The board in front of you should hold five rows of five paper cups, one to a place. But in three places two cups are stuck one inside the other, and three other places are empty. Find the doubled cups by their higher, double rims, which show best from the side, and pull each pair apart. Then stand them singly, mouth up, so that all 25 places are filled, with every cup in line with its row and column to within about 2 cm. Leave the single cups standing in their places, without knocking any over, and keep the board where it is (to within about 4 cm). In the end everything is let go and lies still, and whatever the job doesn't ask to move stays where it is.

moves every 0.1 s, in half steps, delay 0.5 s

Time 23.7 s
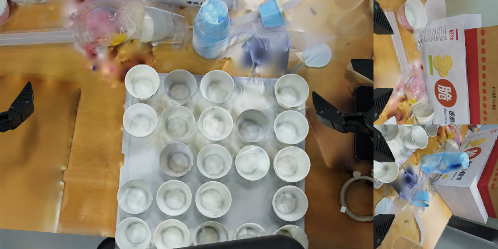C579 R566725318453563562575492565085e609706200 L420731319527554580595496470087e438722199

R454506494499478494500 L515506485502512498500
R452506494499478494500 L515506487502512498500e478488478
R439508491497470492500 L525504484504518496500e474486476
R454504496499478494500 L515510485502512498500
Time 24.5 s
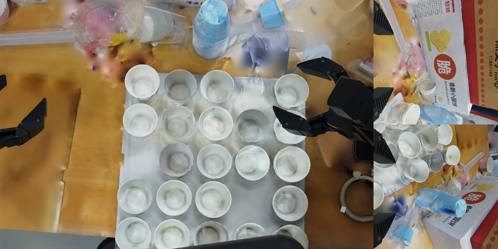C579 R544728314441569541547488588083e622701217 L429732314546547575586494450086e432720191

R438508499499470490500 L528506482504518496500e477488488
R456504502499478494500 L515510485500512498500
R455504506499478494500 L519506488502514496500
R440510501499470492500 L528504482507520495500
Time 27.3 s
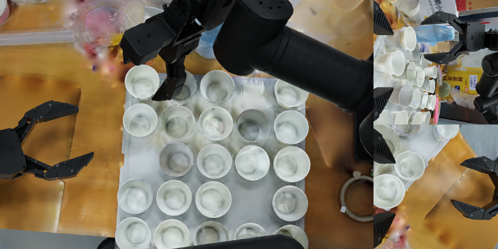C579 R480737319462588471438498578083e579684290 L458737295590525535536499407086e423716194

R494502501 Le490494503
Le490494501
hold
hold
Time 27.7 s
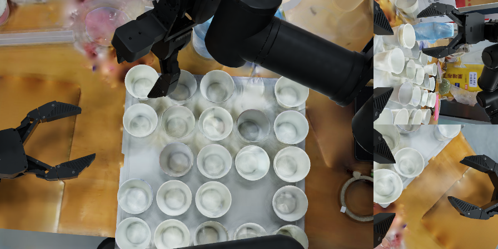C579 R477738320464588469434499575083e575681291 L459737294591525533534500406086e421715194

hold
hold
hold
R506510497
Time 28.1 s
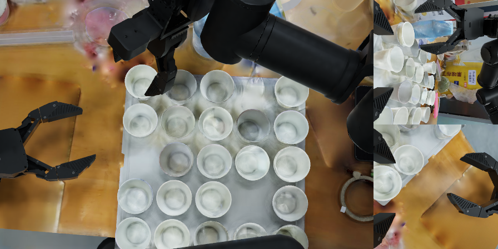C579 R476738320465588469433499574083e573681292 L459737294592524531532499405086e420715194

R511518493
R515524493
R510514497
R506512501
R502514500e500492504
R504516500e500494504
R508514505
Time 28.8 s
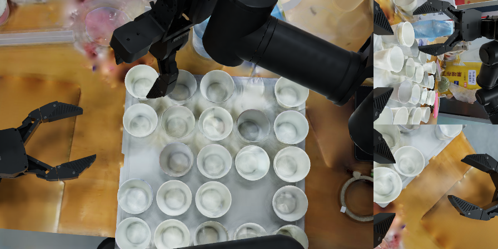C579 R477740319465588469433500574083e574681291 L459737294592524531532499405086e420715194

R504514504
R504516502
R502512500
R502506500
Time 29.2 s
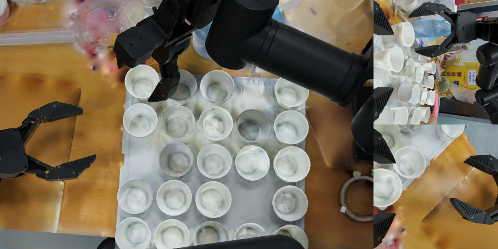C579 R477743318464588468433500574083e575682291 L459737294592524531532499405086e420715194

hold
hold
hold
R500502500500498498494
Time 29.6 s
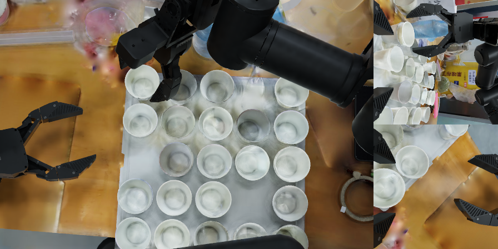C579 R478745319465588469433500574083e575682291 L459737294592524531532499405086e420715194

R500502500500498498494
R500500502500500500488
R500498502500500500488
R500498502500500500488
R500500502500500500489
R500500500500500500493
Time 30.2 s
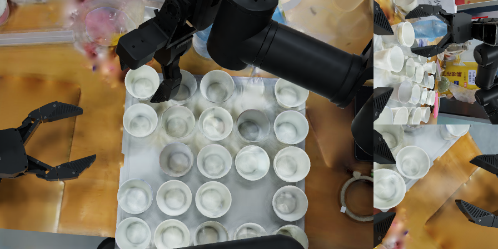C579 R478746319465588468433500574080e575682291 L459737294592524531532499405086e420715194

R500500500500500500494
R500500500500500500495
R500500500500500500495
R500486500500500500505
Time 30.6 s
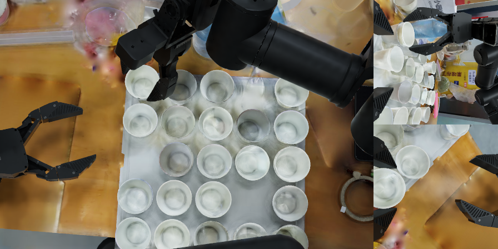C579 R478746319465588468432500574067e575682291 L459737294592524531532499405086e420715194

R500474500
R498444500
R500424500
R493414489
R490418477
R482450454
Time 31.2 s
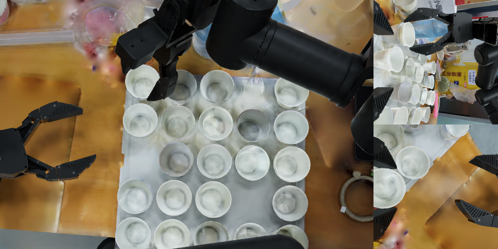C579 R478744319466588468433500574067e575681291 L459737294592524531532499405086e420715194

R477480440
R483496444
R473502445e488498503
R461504442e476498502
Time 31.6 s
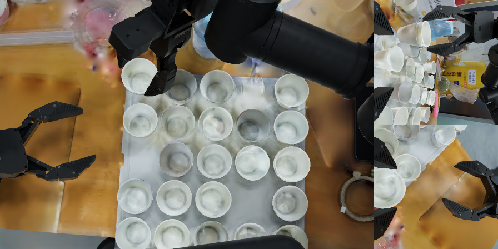C579 R478730317466588468433501574067e576677293 L459737294592524531532499405086e420715194

R455502436
R470500455
R467502467
R460504474
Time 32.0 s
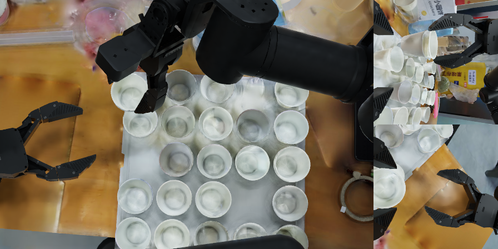C579 R474725307465588469433500574067e576677294 L459737294592524531532499405086e420715194

R460502472
R470502481
R475502486
R481502488
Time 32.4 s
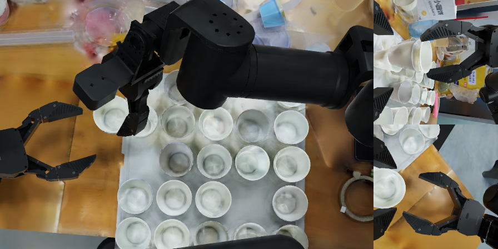C579 R466726298465588469433500574067e571677294 L459737294592524531532499405086e420715194

R485502493
R486502495e488486505
R486500495e488484505
R488500497
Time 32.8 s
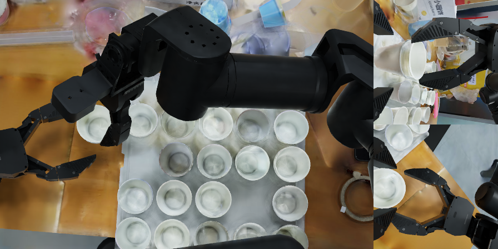C579 R459726294465588468433500574067e564677293 L459737294592524531532499405086e420715194

R488502495
R489502493
R492500495
hold
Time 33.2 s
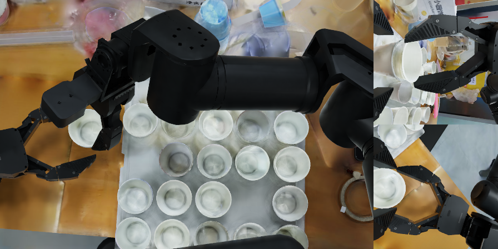C579 R456726292465588468433500574067e561677293 L459737294592524531532499405086e420715194

hold
hold
hold
L494500501500500500494
